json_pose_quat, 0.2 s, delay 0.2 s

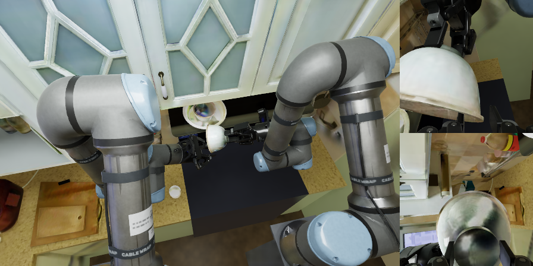R 442 -184 777, 24 92 -32, -9 -30 -95, 54. L 408 -109 736, 16 -83 -53, -97 -2 -26, 32. Camera -2 26 1561, 52 -11 -85, -20 -98 0
{"right": {"position": [0.442, -0.184, 0.777], "rotation": [0.580, -0.804, 0.107, -0.073], "gripper": 0.054}, "left": {"position": [0.408, -0.109, 0.736], "rotation": [0.248, 0.579, -0.654, 0.419], "gripper": 0.032}}

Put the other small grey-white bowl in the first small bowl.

{"right": {"gripper": 0.014}, "left": {"position": [0.408, -0.111, 0.734], "gripper": 0.029}}
